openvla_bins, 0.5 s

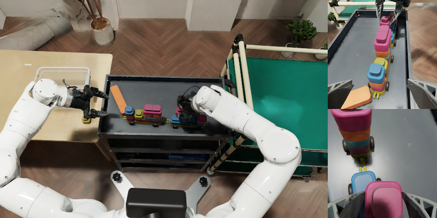R 85 6 1126, -40 17 90, 28 -91 30, 43. L -250 -16 1011, 76 18 62, 12 90 -41, 67. Camera 1199, 3 -45 -89

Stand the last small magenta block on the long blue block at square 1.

115 137 128 130 117 105 0 128 128 128 128 128 128 232
